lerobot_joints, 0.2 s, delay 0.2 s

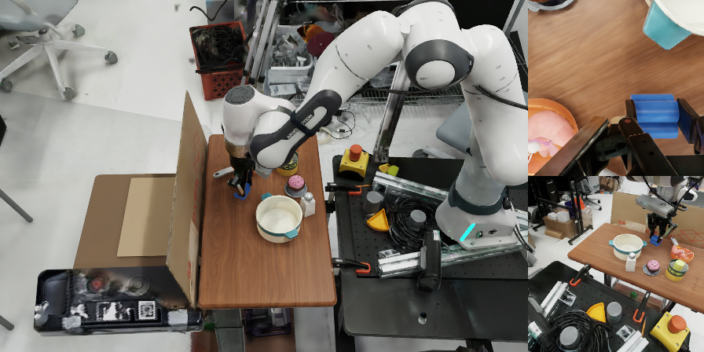R joints -1 28 -3 -114 2 142 16, 607 -38 58, 0 0 -100, 35 94 0, 40. Camera 492 858 1188, 4 -64 -77, -100 -7 0
{"j1.pos": -0.7, "j2.pos": 28.5, "j3.pos": -3.0, "j4.pos": -114.3, "j5.pos": 1.8, "j6.pos": 142.4, "j7.pos": 16.2, "grip.pos": 45}

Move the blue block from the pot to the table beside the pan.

{"j1.pos": -0.7, "j2.pos": 31.5, "j3.pos": -2.9, "j4.pos": -113.6, "j5.pos": 2.0, "j6.pos": 145.0, "j7.pos": 16.2, "grip.pos": 1}
